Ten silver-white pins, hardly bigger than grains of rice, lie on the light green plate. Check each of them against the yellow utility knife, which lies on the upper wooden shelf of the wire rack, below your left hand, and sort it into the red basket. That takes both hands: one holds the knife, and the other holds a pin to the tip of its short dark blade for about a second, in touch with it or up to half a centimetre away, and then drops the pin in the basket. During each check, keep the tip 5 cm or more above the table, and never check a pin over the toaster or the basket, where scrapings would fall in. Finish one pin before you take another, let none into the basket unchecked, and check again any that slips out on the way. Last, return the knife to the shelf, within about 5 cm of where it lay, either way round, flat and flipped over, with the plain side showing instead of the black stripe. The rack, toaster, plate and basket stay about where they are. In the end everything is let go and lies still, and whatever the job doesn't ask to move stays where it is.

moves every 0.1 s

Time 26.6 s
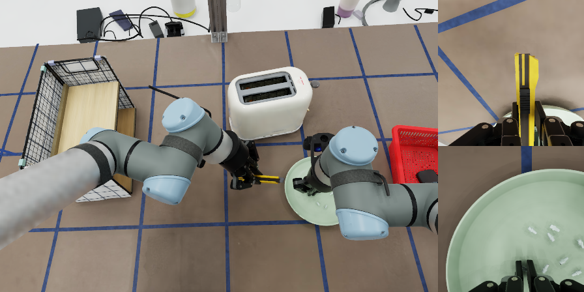C565 R553698307500600500600500501009 L516680311548587485530500595020

R500499500500500500491
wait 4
R498477501
R496453500
R481436500
R467426498
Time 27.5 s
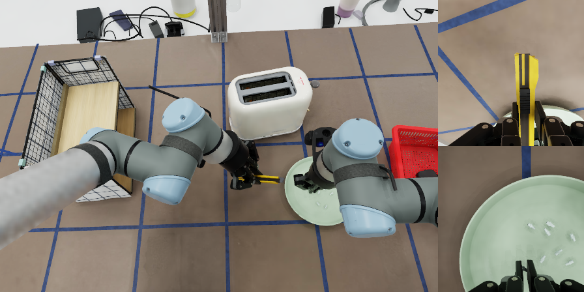C565 R551689307500600500600500500009 L516680311548587485530500595020

R455423497
R462441497
R457441496
R469458497
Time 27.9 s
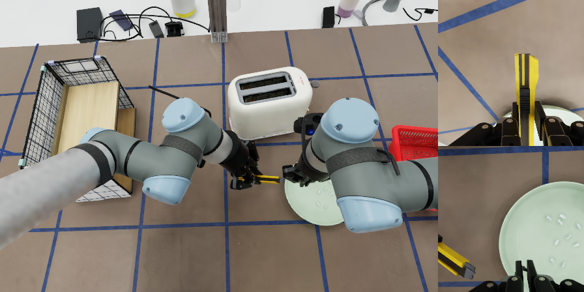C565 R542673307500600500600500500009 L516680311548587485530500595020

R478471498
R487483499
R493492499
R496496500
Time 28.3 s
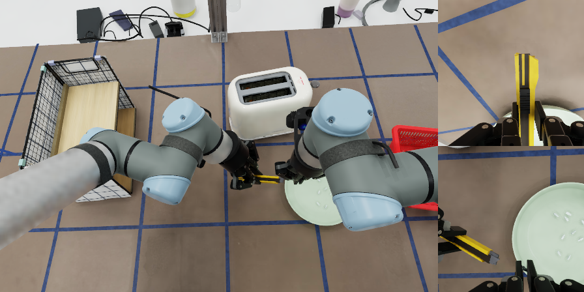C565 R538668306500600500600500500009 L516680311548587485530500595020

R498499500
hold
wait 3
R494503502
R482507505
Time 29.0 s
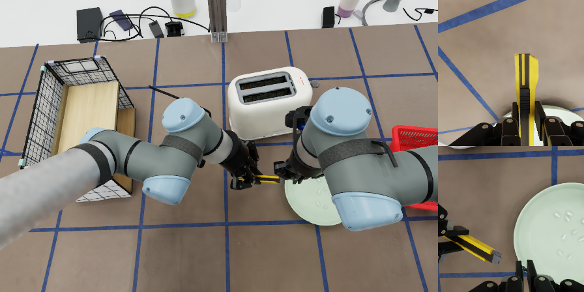C565 R537667306500600500600500501009 L516680311548587485530500595020

R476509506
R478507506
R484505504
R491503502
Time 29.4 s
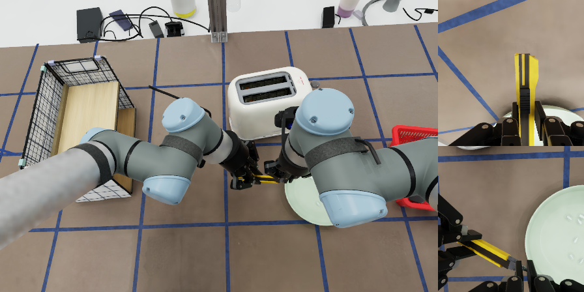C565 R532669308500600500600500501009 L516680311548587485530500595020

R495502501
R498501501
hold
hold
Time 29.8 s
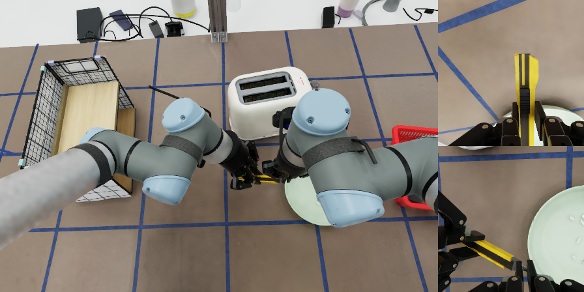C565 R531669308500600500600500501009 L516680311548587485530500595020

hold
hold
hold
hold
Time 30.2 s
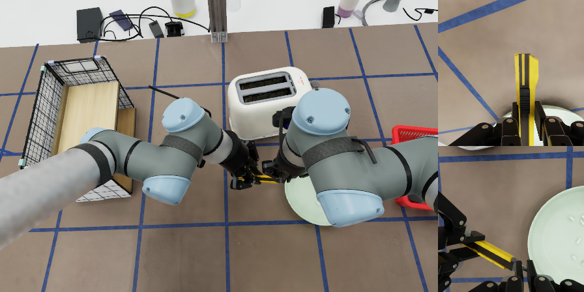C565 R531669308500600500600500501009 L516680311548587485530500595020

hold
hold
hold
hold
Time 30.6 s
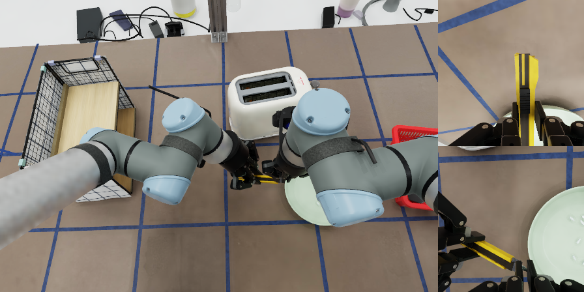C565 R531669308500600500600500501009 L516680311548587485530500595020

R505500503
R521501513500502500491
R546503526500505500491
R576504540500509500491
R606506549500512500491
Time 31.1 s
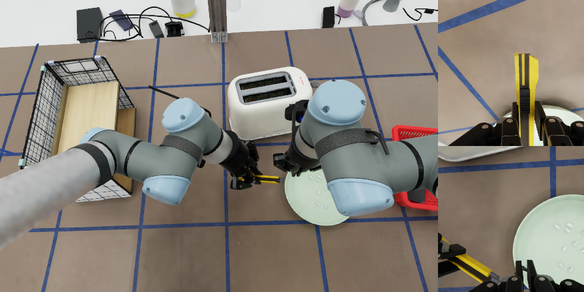C565 R540670313500600500600500497009 L516680311548587485530500595020

R634507551499515500491
R611505538499512500491
R627506532500513500491
R639506522500514500491
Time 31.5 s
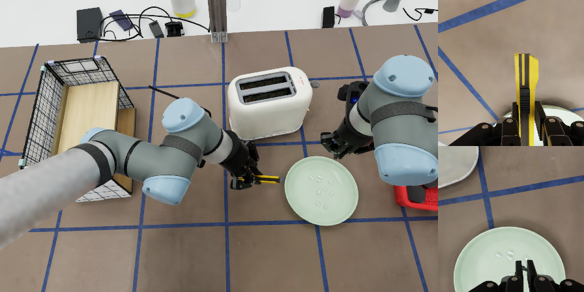C565 R570671324500600500599500486009 L516680311548587485530500595020

R612505514500511500491
R624505506500512500491
R627505497500513500491
R601504495500510500491
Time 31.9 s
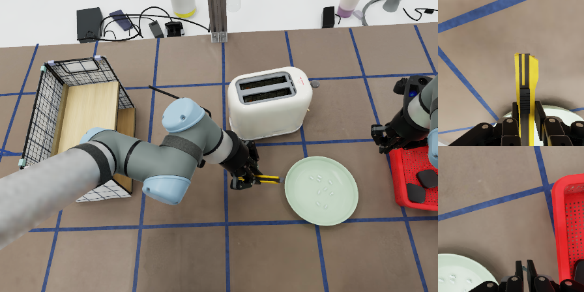C565 R600673327500600500597500476009 L516680311548587485530500595020

R601503488500510500491
R589503485500509500491
R573502485500507500491
R551502488500505500491
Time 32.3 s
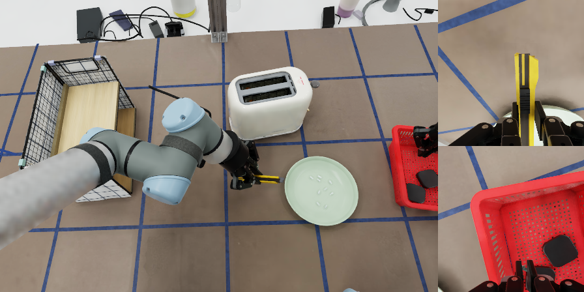C565 R620673324500600499595500469009 L516680311548587485530500595020

R531501492500503500491
R516501496
R508500498
R504500499
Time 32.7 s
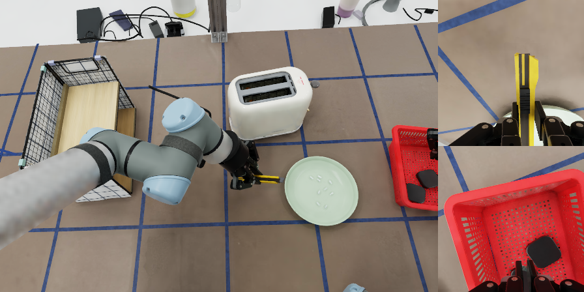C565 R627674322500600499594500467009 L516680311548587485530500595020

R502500500
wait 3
R500506500
R500512500
R500518500
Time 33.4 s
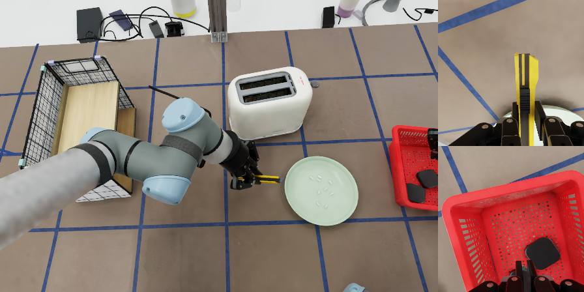C565 R628674323500600500594500466009 L516680311548587485530500595020

R500522499
R500524499
R500525499
R499525499
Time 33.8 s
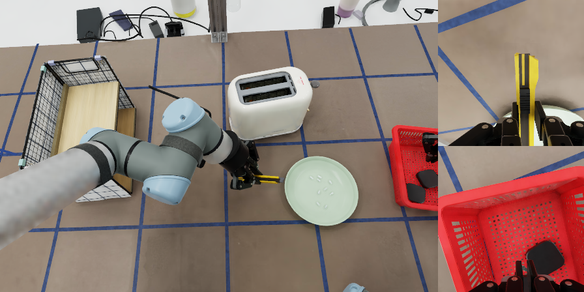C565 R628680323500600500594500466009 L516680311548587485530500595020

R499526499
R499520499
R499520499500500500514
R499520499500500500508
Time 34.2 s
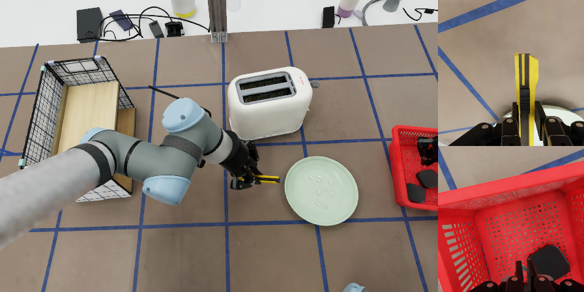C565 R628685323500600500594500466009 L516680311548587485530500595020

R493495497500504501508
R487470495500507501508
R481446494500511501500
R477429494500513500500
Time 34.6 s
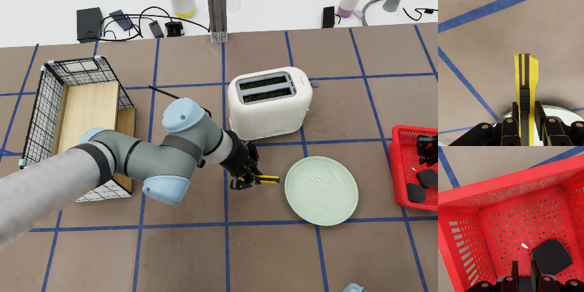C565 R626683322500600500593500463016 L516680311548587485530500595020

R482441495500511500500
R487458496500508500500
R492475497500504500500
R496487498
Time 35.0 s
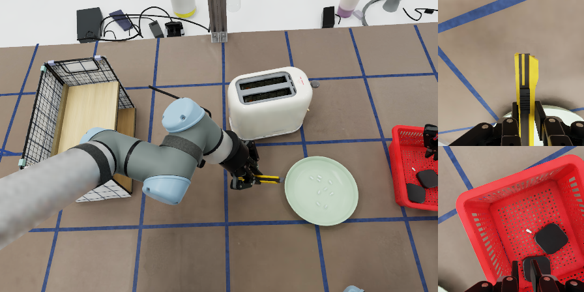C565 R622669321500600500589500455016 L516680311548587485530500595020

R497494499
R498497499
R499498500
hold
R490503501
R464512502
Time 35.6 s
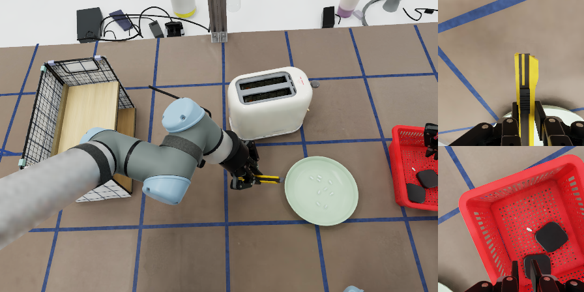C565 R622668321500600500589500455017 L516680311548587485530500595020

R428526500
R389540493
R403536491
R383542479
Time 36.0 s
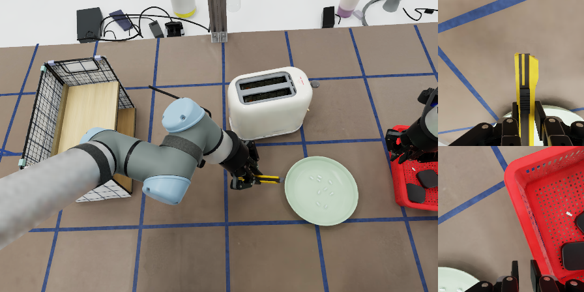C565 R600675321500600500589500455017 L516680311548587485530500595020

R373546465
R398537468
R395538457
R406534453
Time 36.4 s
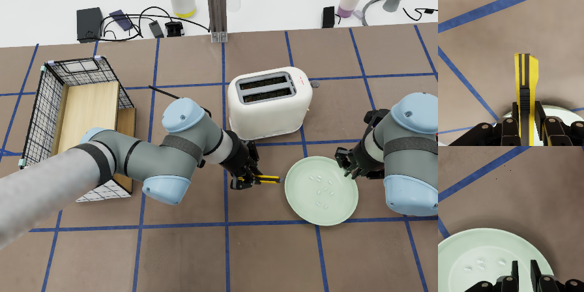C565 R574685313500600500589500455017 L516680311548587485530500595020

R422528456
R445520466
R467512477
R483507487
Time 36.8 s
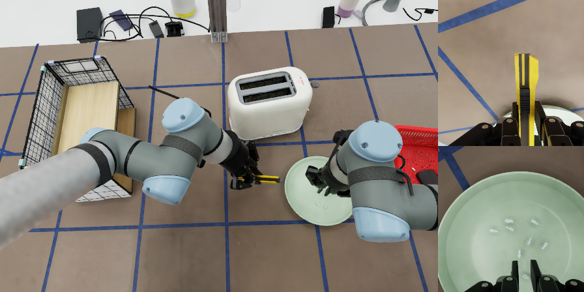C565 R559690305500600500589500455017 L516680311548587485530500595020

R492504493
R496502496
R498501498
R499501498
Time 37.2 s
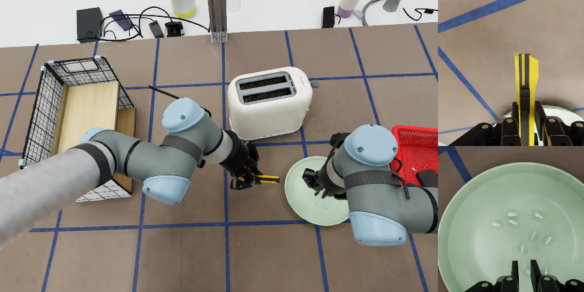C565 R557691304500600500589500455017 L516680311548587485530500595020

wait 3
R501505502
R503510506
R505514509
R506513510
R505513508
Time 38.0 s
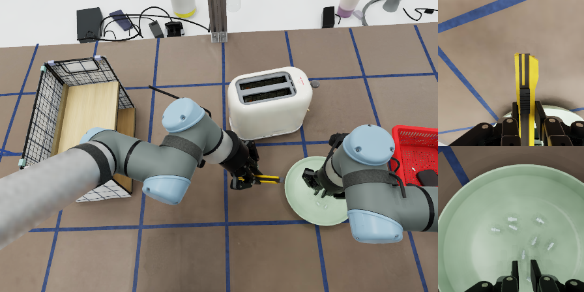C565 R558693305500600500589500455017 L516680311548587485530500595020

R503512506
R502511503
R501510502
R501508500
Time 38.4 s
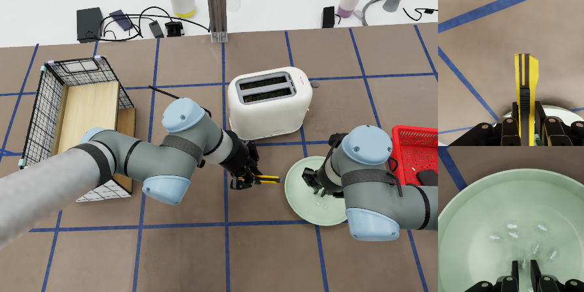C565 R558696306500600500589500455017 L516680311548587485530500595020

R501506500
R501504500
R500503500
R500502500500500500483
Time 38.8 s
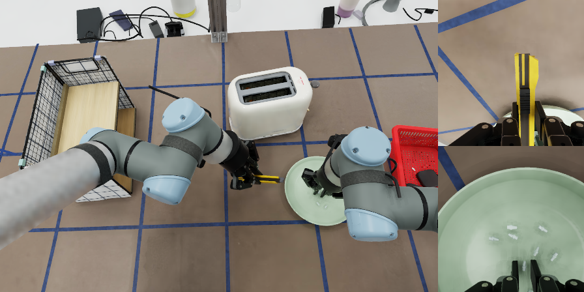C565 R558698306500600500589500455017 L516680311548587485530500595020

R500501500500500500483
R500500500500500500483
hold
hold
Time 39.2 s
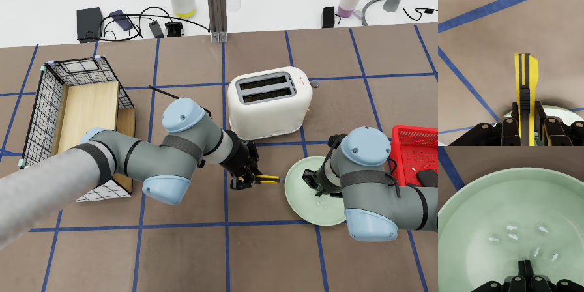C565 R558698306500600500589500455003 L516680311548587485530500595020

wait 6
R492484500500494500497
R483468500500487500497
R470455500500481500497
R461446500500477500497
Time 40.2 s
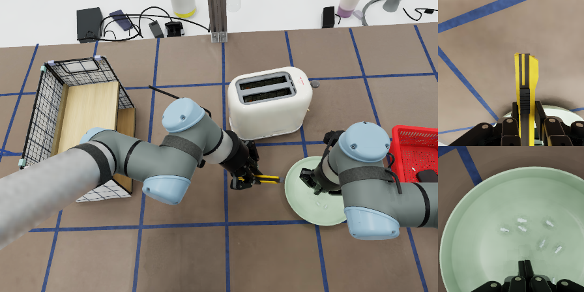C565 R556693306500600500592500460003 L516680311548587485530500595020

R454443500501475500497
R450441499501474500497
R448440499501474500497
R448440499500474500497
